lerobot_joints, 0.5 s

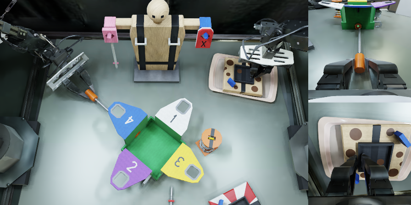R joints -57 4 35 0 50 42, 258 -290 45, 1 0 -100, 14 99 0, 6. L joints 77 32 33 -57 81 157, 192 236 24, -62 -70 -35, -75 66 1, 21. Camera -176 27 808, 40 0 -92, 2 -100 0
{"right_j1.pos": -56.9, "right_j2.pos": 4.2, "right_j3.pos": 34.6, "right_j4.pos": -0.2, "right_j5.pos": 49.9, "right_j6.pos": 42.4, "right_grip.pos": 9, "left_j1.pos": 76.7, "left_j2.pos": 32.4, "left_j3.pos": 33.3, "left_j4.pos": -57.1, "left_j5.pos": 81.2, "left_j6.pos": 157.2, "left_grip.pos": 32}

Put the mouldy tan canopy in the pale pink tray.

{"right_j1.pos": -58.0, "right_j2.pos": 5.1, "right_j3.pos": 34.0, "right_j4.pos": -0.3, "right_j5.pos": 49.9, "right_j6.pos": 41.9, "right_grip.pos": 0, "left_j1.pos": 76.7, "left_j2.pos": 32.4, "left_j3.pos": 33.3, "left_j4.pos": -57.1, "left_j5.pos": 81.2, "left_j6.pos": 157.2, "left_grip.pos": 0}
